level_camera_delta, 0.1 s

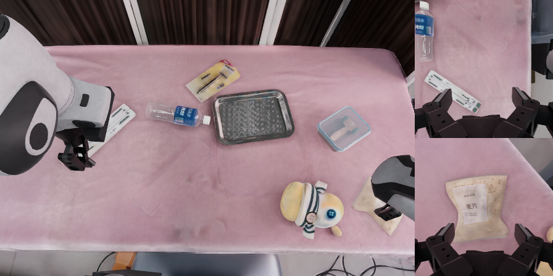R 482 792 153, 0 100 0, -72 0 -69, 85. L -248 555 233, 1 100 2, -7 2 -100, 85. Camera 868, -1 92 40, 100 2 0

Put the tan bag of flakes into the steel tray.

R503506502500500500500
